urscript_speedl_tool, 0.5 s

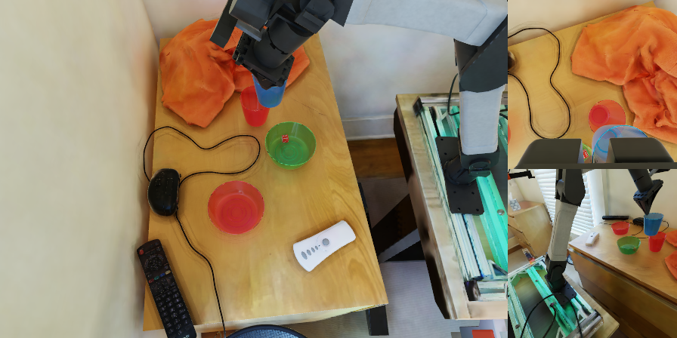R 26 502 448, -41 87 28, 32 -14 94, 2. Camera 694, 0 89 46, 100 0 0

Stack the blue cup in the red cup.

speedl(in_tool([0.003, 0.002, 0.010, 0.00, 0.00, 0.00]), a=5)
rq_move(255)
